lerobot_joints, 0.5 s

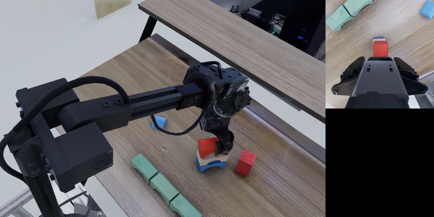R joints -9 10 12 0 68 -153, 319 -47 116, 0 -1 -100, 59 81 0, 55. Camera 38 -180 589, 43 43 -79, 71 -70 0
{"j1.pos": -9.5, "j2.pos": 10.1, "j3.pos": 12.5, "j4.pos": -0.3, "j5.pos": 68.4, "j6.pos": -152.8, "grip.pos": 99}

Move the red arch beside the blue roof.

{"j1.pos": -9.4, "j2.pos": 13.2, "j3.pos": 16.2, "j4.pos": 0.0, "j5.pos": 61.6, "j6.pos": -152.7, "grip.pos": 99}
